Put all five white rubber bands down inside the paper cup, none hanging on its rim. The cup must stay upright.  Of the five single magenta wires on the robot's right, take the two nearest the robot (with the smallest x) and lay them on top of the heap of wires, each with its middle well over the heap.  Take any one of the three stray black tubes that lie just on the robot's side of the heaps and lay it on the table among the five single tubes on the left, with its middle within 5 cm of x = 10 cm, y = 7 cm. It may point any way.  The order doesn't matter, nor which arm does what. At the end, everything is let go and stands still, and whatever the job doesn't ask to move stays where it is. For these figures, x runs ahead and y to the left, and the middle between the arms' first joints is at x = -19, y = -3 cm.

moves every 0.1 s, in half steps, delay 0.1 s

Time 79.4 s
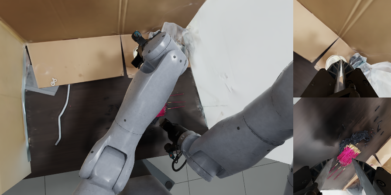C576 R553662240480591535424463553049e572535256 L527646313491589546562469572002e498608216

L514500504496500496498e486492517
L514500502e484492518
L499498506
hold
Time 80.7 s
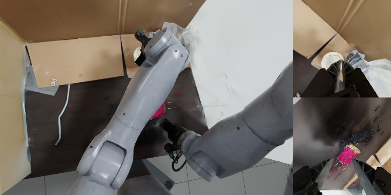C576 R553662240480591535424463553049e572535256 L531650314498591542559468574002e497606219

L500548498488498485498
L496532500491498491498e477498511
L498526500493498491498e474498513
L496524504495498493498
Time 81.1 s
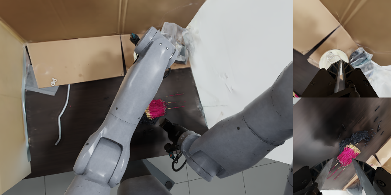C576 R553662240480591535424463553049e572535256 L531658314507593535555467577002e494606220

L498528500495498493498
L500518500495498493498
L498516500495500493498e483498508
L500514500497500494498e479498510
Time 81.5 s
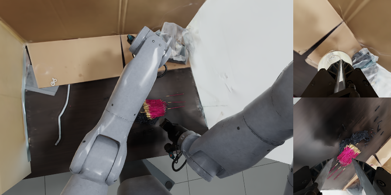C576 R553662240480591535424463553049e572535256 L532661313511594532552467579002e493606221

L494516501498498498498
L498514500496500496498
L500514500496500496498
L498510502
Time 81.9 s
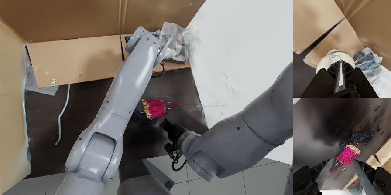C576 R553662240480591535424463553049e572535256 L531664314514594530551468580002e490605223

L500506500e489498507
Le489498507
L496500502
hold
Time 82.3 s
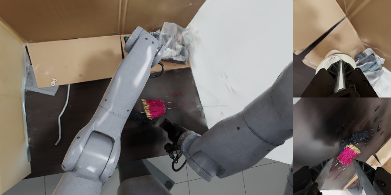C576 R553662240480591535424463553049e572535256 L531665314514595530551468580002e489605223

hold
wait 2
L500500500500500498514
L500500500500500498508
hold
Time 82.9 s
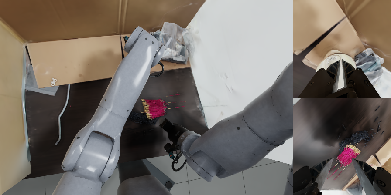C576 R553662240480591535424463553049e572535256 L531665314514594530551467580011e489605223

hold
hold
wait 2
L500466500504498502500
L500432502509498505500
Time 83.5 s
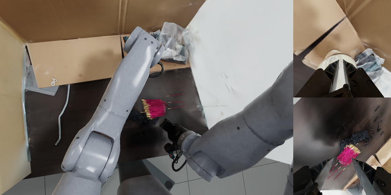C576 R553662240480591535424463553049e572535256 L531663313513594530550467580010e488606222

L479418494517496508533
L452426478521494512533
L437462469519494510520
L437490467517496508500
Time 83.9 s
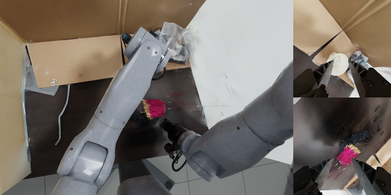C576 R553662240480591535424463553049e572535256 L524648311507590543550460577041e484611216

L430506464513496510500
L455504475507498507500
L454502477509498505500
L443502471513496508500
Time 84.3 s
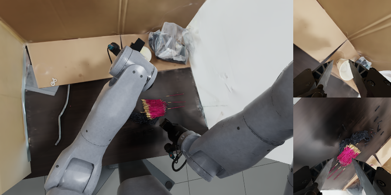C576 R553662240480591535424463553049e572535256 L513648306501586550551456574041e475617207

L432506464513496510500
L457506475507498505500
L454508477507498507500
L443508473509496511500
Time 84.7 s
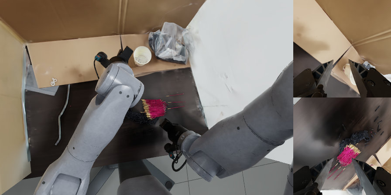C576 R553662240480591535424463553049e572535256 L502649300496582557552453571041e467620198

L432512464509496513500
L456508477505498507500
L454514477498496514500e491504471
L445516472496496522500e493504473
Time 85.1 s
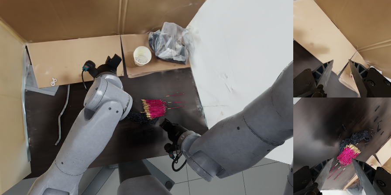C576 R553662240480591535424463553049e572535256 L490651295487579560554455571041e461621190

L440520463493498523500
L460512477496498514500
L460514479496498516500
L447520472494498521500e499502474
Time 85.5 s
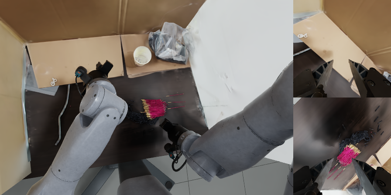C576 R553662240480591535424463553049e572535256 L481654290476579557558465573041e459621186

L438526465491498525500e500504466
L465520476494496513500
L462518478496498514500
L445522472496498522500
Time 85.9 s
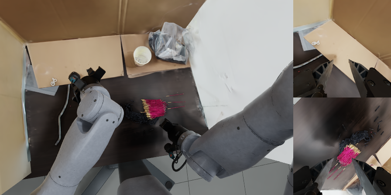C576 R553662240480591535424463553049e572535256 L471658285465577554561475575041e459622181

L436528464493498525500e500502466
L460520477494498515500e519506472
L470522476493496511500
L464516480496496514500
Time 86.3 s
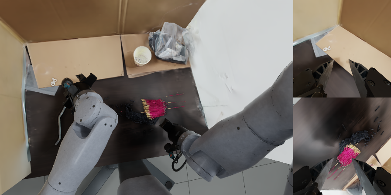C576 R553662240480591535424463553049e572535256 L462661280454573551563486577041e458622176

L460518477494498515500
L468516482494500513500e517504476
L474514485497500510500e529506475
L488514485498496504500
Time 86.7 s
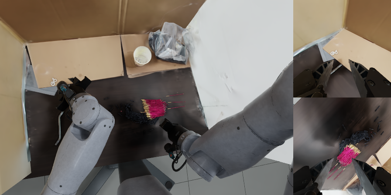C576 R553662240480591535424463553049e572535256 L455664277447570549564494577041e458622173

L487510488497498506500
L487508492
L485508492497498506500e524504485
L485506492497498506500e532506486
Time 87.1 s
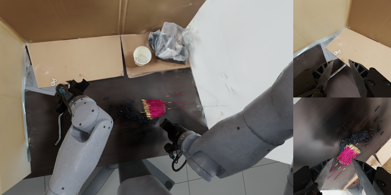C576 R553662240480591535424463553049e572535256 L451665276444568548563498578041e461622171

L493512489498498502500
L489508491500498504500
L493504495
L496502498e513502495
